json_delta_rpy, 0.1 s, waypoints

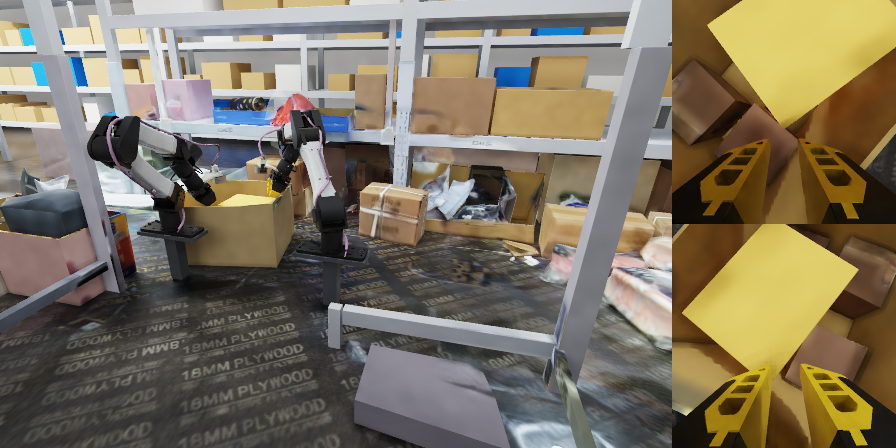R 318 66 234, -36 40 -84, 78 62 -4, 28. L 165 228 223, 37 -31 -87, -61 -79 2, 28. Camera -907 -541 665, 89 25 -38, 28 -96 0

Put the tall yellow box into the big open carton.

{"right": {"position": {"x": -6.1, "y": -6.4, "z": 13.9}, "rotation": {"roll": -0.9, "pitch": 0.5, "yaw": -0.2}, "grip": 0.29}, "left": {"position": {"x": 1.7, "y": -0.1, "z": 18.8}, "grip": 0.30}}
